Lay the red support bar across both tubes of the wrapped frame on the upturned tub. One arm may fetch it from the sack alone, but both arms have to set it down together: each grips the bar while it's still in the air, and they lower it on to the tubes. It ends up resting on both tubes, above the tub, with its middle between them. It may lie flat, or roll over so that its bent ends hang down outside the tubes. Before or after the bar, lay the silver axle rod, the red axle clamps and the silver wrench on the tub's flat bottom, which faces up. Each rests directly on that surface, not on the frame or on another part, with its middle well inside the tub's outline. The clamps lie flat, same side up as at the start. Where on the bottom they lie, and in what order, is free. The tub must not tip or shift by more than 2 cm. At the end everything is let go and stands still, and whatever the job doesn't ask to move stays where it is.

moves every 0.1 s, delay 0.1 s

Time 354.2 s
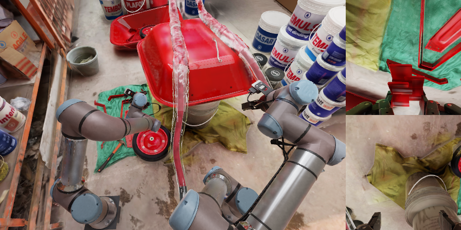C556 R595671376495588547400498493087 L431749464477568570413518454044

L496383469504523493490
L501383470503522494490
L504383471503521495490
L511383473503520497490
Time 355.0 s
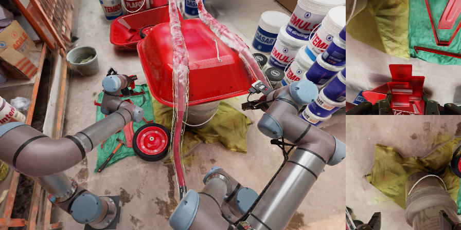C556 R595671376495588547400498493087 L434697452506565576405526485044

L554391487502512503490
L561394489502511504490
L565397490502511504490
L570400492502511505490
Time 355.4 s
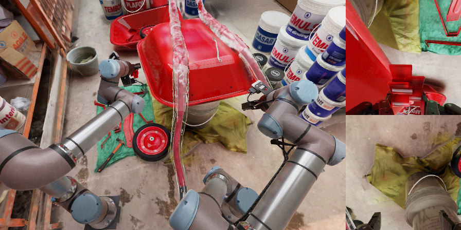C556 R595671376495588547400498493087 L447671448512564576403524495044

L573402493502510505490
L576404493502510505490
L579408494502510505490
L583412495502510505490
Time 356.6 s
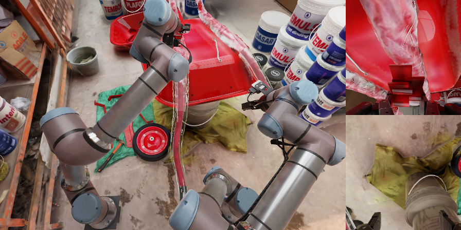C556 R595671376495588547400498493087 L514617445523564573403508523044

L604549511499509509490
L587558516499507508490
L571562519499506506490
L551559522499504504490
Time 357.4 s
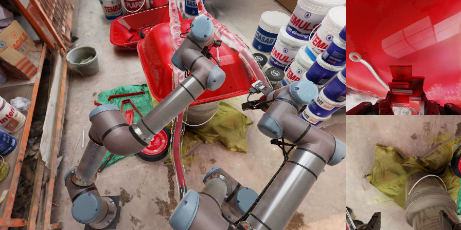C556 R595671376495588547400498493087 L545639453524567570405500532044

L506523513
L504517509
L502512507
L502508504500500500514
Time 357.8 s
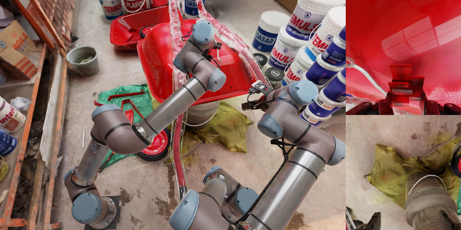C556 R595671376495588547400498493087 L547644455523567570405500532044

L501506503500500500513
L501504502500500500513
L501503502500500500513
L500503502500501500512
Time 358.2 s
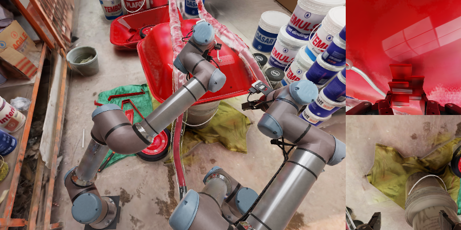C556 R595671376495588547400498493087 L547645456523567570405500532051

L500503501
L500502501
hold
hold
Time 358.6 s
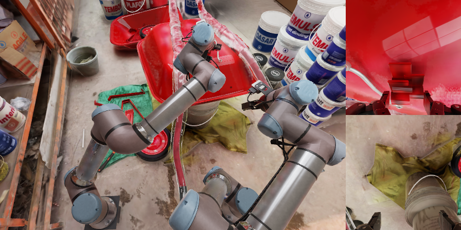C556 R595671376495588547400498493087 L547646456524567570405500532057

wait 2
L498489494
L496479488
L490464480
L485451473
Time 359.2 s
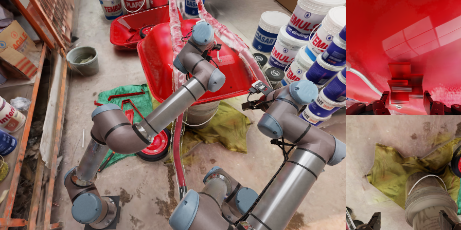C556 R595671376495588547400498493087 L546644455524567570406499533057

L465440469500499498500
L448434466500499497500
L425437467499498495490
L409446469498498495490
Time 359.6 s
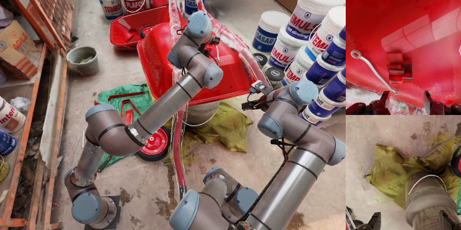C556 R595671376495588547400498493087 L538629448525567570405501532057

L395462473497497494483
L387476475497497493483
L383496478497497493485
L382512480497496493487
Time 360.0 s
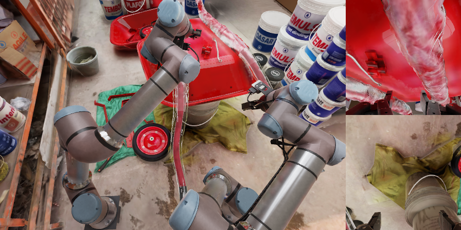C556 R595671376495588547400498493087 L512620442526567569405507530041

L385531481498496494487
L388545482498495495488
L394558483499495497492
L398567484499494498493
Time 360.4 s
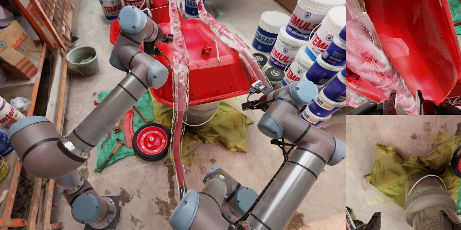C556 R595671376495588547400498493087 L485628438527567569404512526029

L402574485499494499500
L404579485500494499500
L407582486500494500500
L409584486500494500500
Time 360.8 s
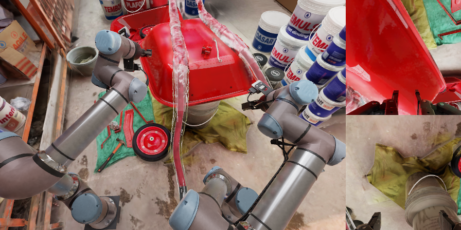C556 R595671376495588547400498493087 L464643435525568569403513522027

L410585486500493500500
L411586486501493501500
L412587486501493501500
L413588486501493501500
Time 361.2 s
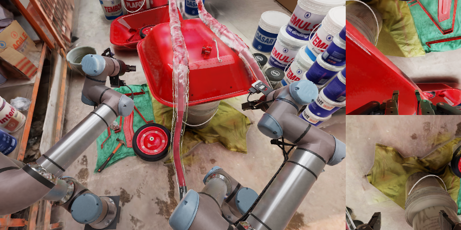C556 R595671376495588547400498493087 L440667432520568571402512516027

L413588485501493501500
L414588485501493501500
L414588485501493502500
L414589485501493502500
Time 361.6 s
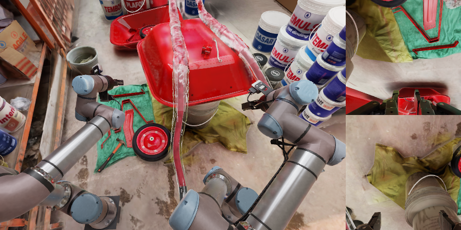C556 R595671376495588547400498493087 L422685429516567572401511511027

L414590485501492502500
L414590484501492502500
L415590484500492502500
L415590483500492502500
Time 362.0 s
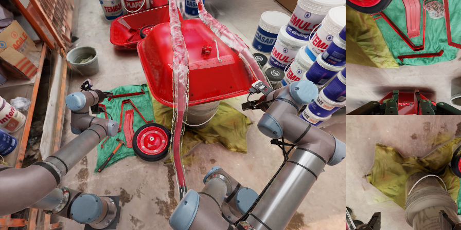C556 R595671376495588547400498493087 L399709426509567574401509504027

L415590483500492503500
L415590483500492503500
L415590483501492503500
L415590482501492503500
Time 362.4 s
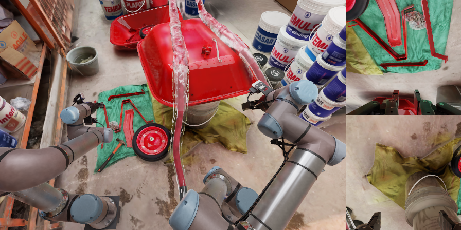C556 R595671376495588547400498493087 L381728422504567574400507498027

L415590482501491503500
L415590482501491503500
L415590481501491503500
L415590481502491503500
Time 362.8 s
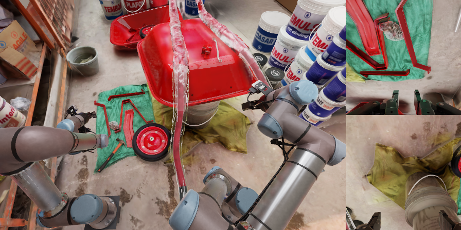C556 R595671376495588547400498493087 L358752418496566575401505490027

L415590482502491503500
L416590482503491503500
L420586482503491503500
L424582483503492504500
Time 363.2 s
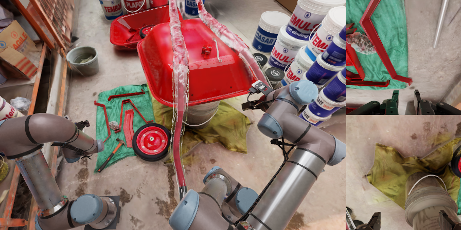C556 R595671376495588547400498493087 L337774414489565576401503483027

L436569485503493503500
L447557488503494503500
L464539491502496502500
L478524495502498501500
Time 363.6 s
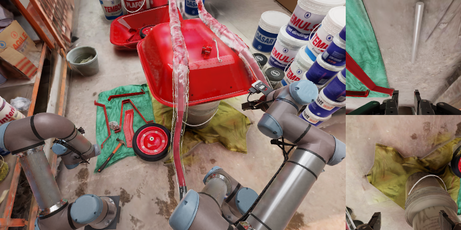C556 R595671376495588547400498493087 L322790411483562576403500477027

L488513497
L494507499
L497503500
L499502500
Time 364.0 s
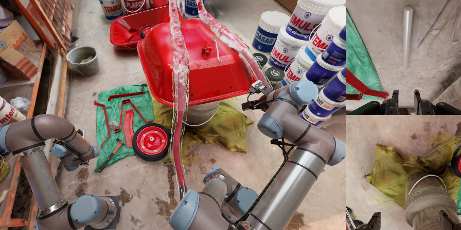C556 R595671376495588547400498493087 L320793410482562577403500477027

hold
hold
hold
hold
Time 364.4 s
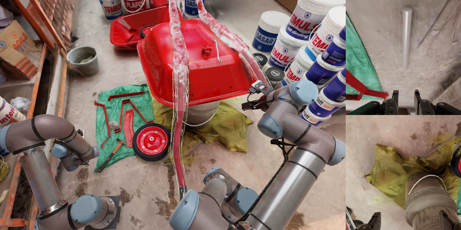C556 R595671376495588547400498493087 L319793410482561577403500477027

hold
L501508500
L501518499
L501535498
L502549498
L502556498
L502559498
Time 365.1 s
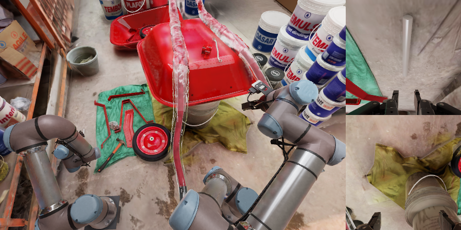C556 R595671376495588547400498493087 L320802410482561577403500477027

L501550499
L501541499
L500531499
L500524500
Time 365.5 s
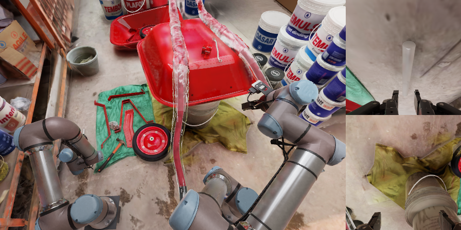C556 R595671376495588547400498493087 L320813409482561577403500477027

L500516500
L500510500
L500506500499499500473
L500503500499499500473
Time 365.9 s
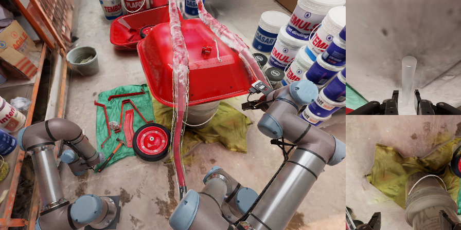C556 R595671376495588547400498493087 L320817409482561577403500477027

L500501500499499500473
hold
L500500500500500500486
L500499499500500500486
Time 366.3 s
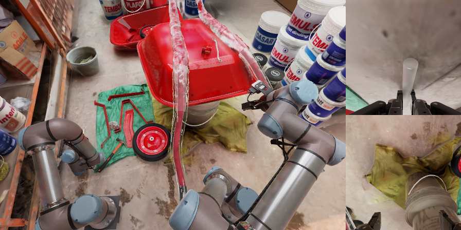C556 R595671376495588547400498493087 L320818409481562576403500476013

L500494499500500500486
L500488499
L500476499
L500464500
L500450500
L500440500
